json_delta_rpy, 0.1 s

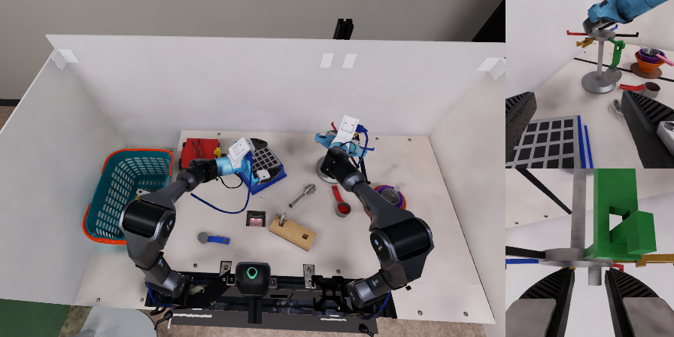R 479 -257 343, 78 -34 -52, 39 92 -1, 37. L 393 -5 333, 40 -87 -27, -91 -42 0, 95. Camera -89 29 1077, 50 3 -86, 4 -100 -1

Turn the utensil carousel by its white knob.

{"right": {"position": {"x": -0.3, "y": 0.5, "z": 0.1}}, "left": {"grip": 1.00}}
